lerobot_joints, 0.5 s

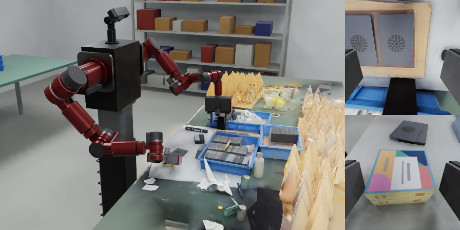R joints 128 -99 84 58 59 -91 97, 368 -146 38, -12 88 -47, 99 14 0, 67. L joints -130 -88 133 -76 -25 103 43, 507 317 95, 6 1 -100, -99 -8 -6, 70. Camera 945 -1676 869, -32 88 -34, 94 34 0
{"right_j1.pos": 128.1, "right_j2.pos": -99.1, "right_j3.pos": 84.1, "right_j4.pos": 57.8, "right_j5.pos": 58.6, "right_j6.pos": -91.1, "right_j7.pos": 96.7, "right_grip.pos": 86, "left_j1.pos": -130.4, "left_j2.pos": -88.4, "left_j3.pos": 133.2, "left_j4.pos": -76.2, "left_j5.pos": -25.4, "left_j6.pos": 102.8, "left_j7.pos": 43.2, "left_grip.pos": 90}

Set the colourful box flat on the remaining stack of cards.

{"right_j1.pos": 128.4, "right_j2.pos": -99.3, "right_j3.pos": 84.0, "right_j4.pos": 56.6, "right_j5.pos": 58.6, "right_j6.pos": -90.9, "right_j7.pos": 95.9, "right_grip.pos": 79, "left_j1.pos": -130.9, "left_j2.pos": -88.4, "left_j3.pos": 133.0, "left_j4.pos": -77.5, "left_j5.pos": -25.8, "left_j6.pos": 104.3, "left_j7.pos": 42.6, "left_grip.pos": 90}
